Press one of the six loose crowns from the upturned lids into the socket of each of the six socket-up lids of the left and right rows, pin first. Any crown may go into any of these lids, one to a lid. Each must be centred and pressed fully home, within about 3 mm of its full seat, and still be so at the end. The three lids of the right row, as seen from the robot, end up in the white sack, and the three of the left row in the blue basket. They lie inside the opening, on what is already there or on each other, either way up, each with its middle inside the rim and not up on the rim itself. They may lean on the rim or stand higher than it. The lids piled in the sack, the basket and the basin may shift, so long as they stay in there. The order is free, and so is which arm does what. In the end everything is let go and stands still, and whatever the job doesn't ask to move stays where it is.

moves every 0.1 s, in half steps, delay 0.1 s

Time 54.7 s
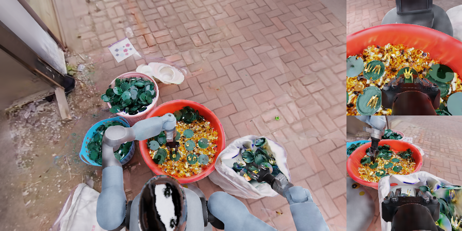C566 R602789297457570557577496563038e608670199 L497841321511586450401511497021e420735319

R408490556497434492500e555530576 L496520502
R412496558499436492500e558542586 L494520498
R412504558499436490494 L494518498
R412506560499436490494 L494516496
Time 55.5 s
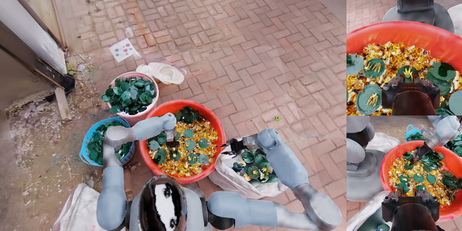C566 R563791319440580495485495599032e630703240 L497843322511586450401511496020e421735319

R426516557500450496500 L492442495
R439514548500462496500 L498440500
R458514537500470496500 L500466500
R462512529500472498500 L500490500
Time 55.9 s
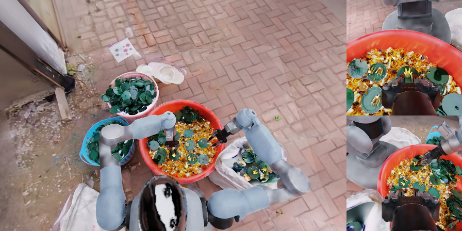C566 R549795329449582474452497587032e625726268 L496834321511586450401510496020e418730320

R458522531498464494500
R443532540497454492500
R435548547499446488500
R433560551499442488500
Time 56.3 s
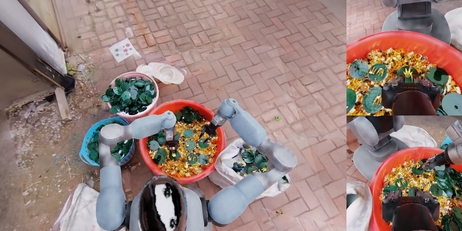C566 R539800334459583462431499572032e617723288 L496833321511586450401510496020e417729320

R433580547497438488500e346468647
R441594544497440486500e326484626 Le502488504
R462598531499458488500 Le502486504
R477596520499474492500
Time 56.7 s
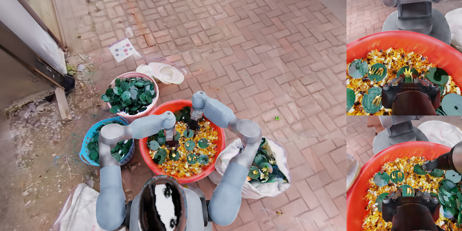C566 R523818343489585448405506531032e585718318 L496833321511586450401510496020e417729320

R496572506498490496500
R498546496e467504512
R506520502e484488507
R506506502
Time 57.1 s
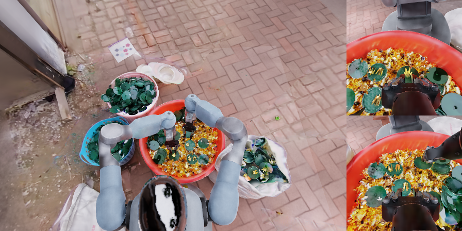C566 R521830345494584447403508523032e573723323 L496833321511586450401510496020e418728320

hold
hold
hold
R500502496 L498482500
R500506494500504498500 L496464500
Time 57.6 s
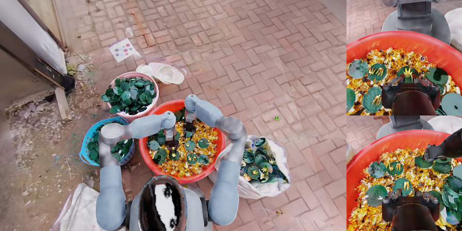C566 R522831345495585447403509523032e572722324 L496833321511586450401510496020e418728320

R501526482500506498494 L472430508500490500490
R502546470498508498494e502506498 L451406511500480498490
R504548464e498508500 L415410520500462498490
R502538472 L397424515498450498490
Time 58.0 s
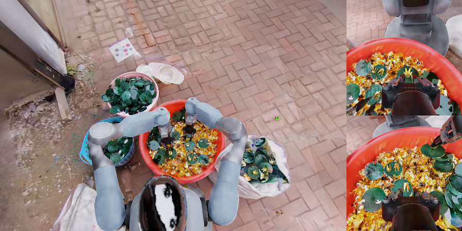C566 R521837342493584447404509527027e573723323 L489818322517585451402511484020e405719316

R499520484 L377448516496444500490
R499512490 L375462515496442498490
R500504496500500500473 L371482515494440498490
R500502496500500500473 L369492515494440498490
